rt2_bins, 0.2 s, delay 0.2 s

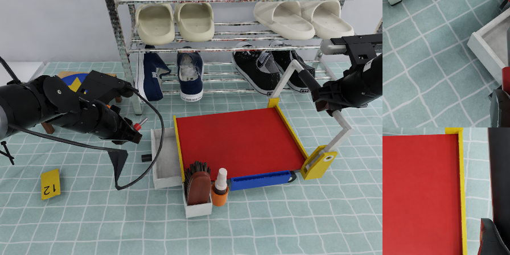R 387 -239 204, 49 7 -87, 13 -99 0, 26. L 376 184 136, 45 -32 -83, -54 -84 4, 16. Camera 6 48 538, 69 0 -72, -1 -100 -1

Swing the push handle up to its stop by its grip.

0 128 128 128 128 128 128 191 117 103 148 105 123 137 255
